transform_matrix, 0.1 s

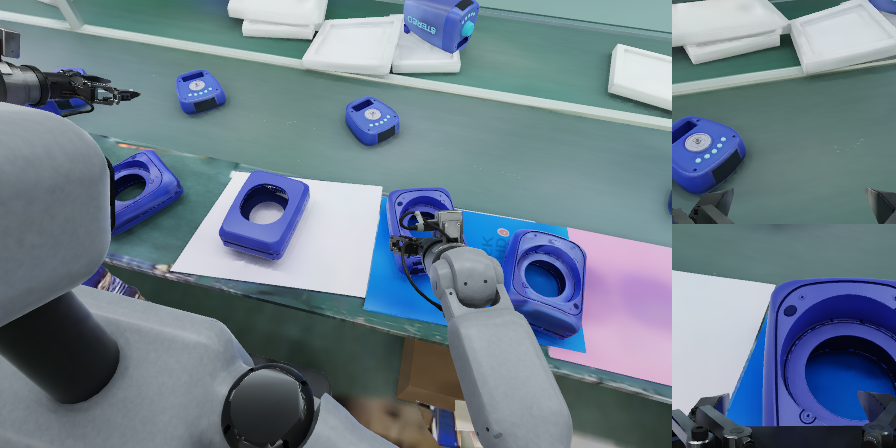R 444 -357 134, 65 23 -73, 34 -94 1, 88. L 541 333 325, 80 -20 -57, -25 -97 0, 88. Camera -21 -282 860, 52 12 -84, 24 -97 1
right matrix: 0.681 0.337 0.650 0.444 0.249 -0.941 0.228 -0.357 0.689 0.007 -0.725 0.134; gripper: 0.088
left matrix: 0.554 -0.248 0.795 0.541 -0.141 -0.969 -0.204 0.333 0.821 0.001 -0.571 0.325; gripper: 0.088

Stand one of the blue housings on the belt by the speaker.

right matrix: 0.674 0.330 0.661 0.451 0.228 -0.944 0.238 -0.352 0.703 -0.010 -0.712 0.122
